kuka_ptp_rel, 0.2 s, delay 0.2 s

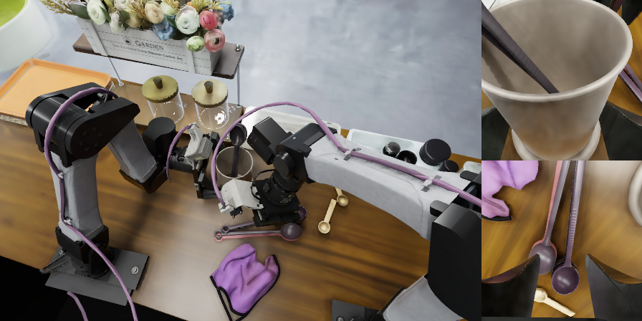R joints 51 99 70 -57 -20 -67, 174 -53 69, -22 27 -94, 87 49 -6, 48. L joints -19 116 26 78 71 12, 253 59 52, 0 -100 -6, -100 0 -1, 84. Camera -74 -32 694, 51 11 -85, 22 -98 0

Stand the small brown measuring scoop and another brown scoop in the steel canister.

R: PTP_REL {A1 -0.04, A2 0.23, A3 -1.10, A4 1.47, A5 0.05, A6 0.07}
R: GRIP(49.0)
L: GRIP(66.5)
